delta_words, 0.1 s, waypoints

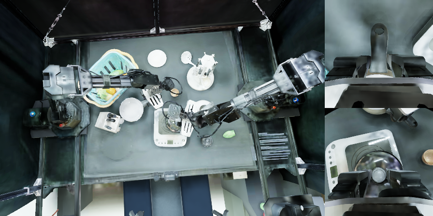R 65 892 153, -48 87 14, 26 -1 97, 27. L -80 929 247, -17 98 -9, 50 0 -87, 27. Camera 964, -1 97 23, 100 1 0

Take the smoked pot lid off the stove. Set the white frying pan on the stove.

R left 36 up 23 near 9 cw 1 tipleft 1 close 27 L right 33 up 22 away 42 ccw 5 tipright 1 close 27
